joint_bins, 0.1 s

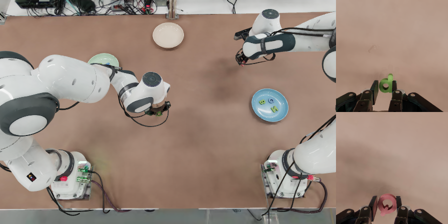R joints 5 26 7 -119 -7 145 -5, 577 -397 61, 1 -1 -100, 38 -93 1, 32. L joints -45 19 -13 -135 4 153 -79, 264 89 58, 0 1 -100, 31 -95 -1, 23. Camera -89 30 1057, 34 1 -94, -1 -100 -1

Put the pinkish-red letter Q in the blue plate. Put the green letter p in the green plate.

127 128 129 128 127 128 128 0 129 128 127 128 129 128 128 1
